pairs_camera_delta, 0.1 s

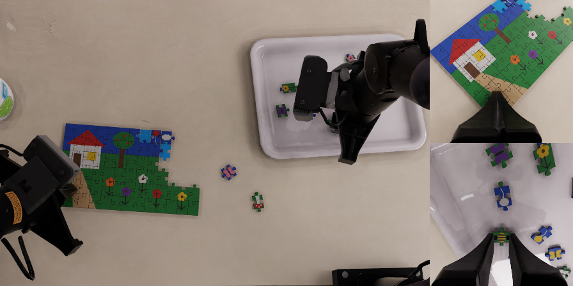R 191 -32 885, -9 27 96, 23 -93 28, 18. L -206 70 817, 33 -7 94, 66 73 -18, 0. Camera 836, 9 -27 -96

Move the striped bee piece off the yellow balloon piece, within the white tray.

R: position x=+0 y=+0 z=+0 grip=-5 | L: position x=-6 y=+6 z=+3 rotation rx=-1.4 ry=-1.4 rz=+0.3
